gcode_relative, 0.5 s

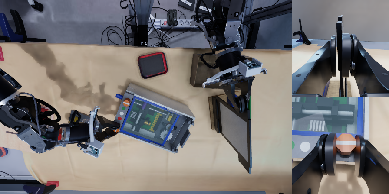R 404 -105 133, 27 77 -58, 94 -34 0, 20. L 300 255 191, 88 23 42, 25 -97 0, 5. Camera 148 1 553, 32 -1 -95, -1 100 -2

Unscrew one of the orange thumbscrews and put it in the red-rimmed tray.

T1 G91 G1 X-1.7 Y2.7 Z7.5 A0.0 B0.1 C-0.2 S0.0
T2 G91 G1 X1.3 Y-6.0 Z-1.2 A1.6 B0.6 C-0.1 S0.0
